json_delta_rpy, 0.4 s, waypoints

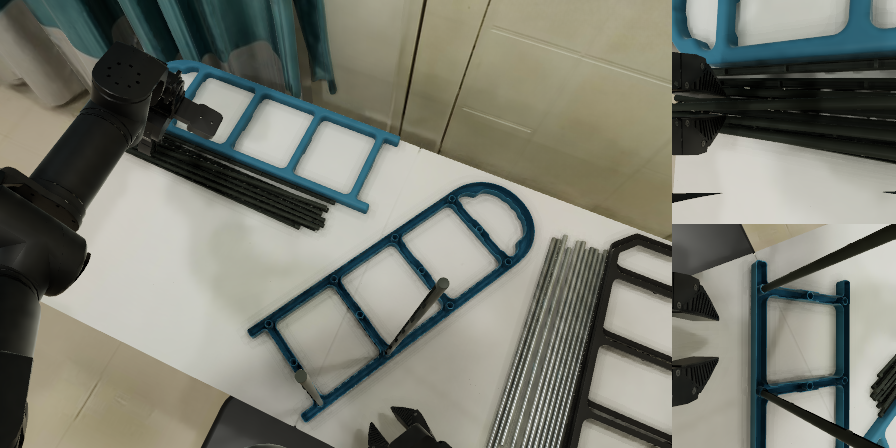R 186 -45 69, 29 50 -81, 86 -50 0, 35. L 479 589 45, 0 40 -92, -100 -7 -3, 17. Camera 150 28 888, 35 16 -92, 42 -91 0

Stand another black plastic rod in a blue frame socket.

{"right": {"position": {"x": -0.1, "y": 0.0, "z": -0.1}, "grip": 0.32}, "left": {"position": {"x": 1.1, "y": 0.1, "z": -17.6}, "rotation": {"roll": 0.0, "pitch": 0.1, "yaw": 0.0}}}
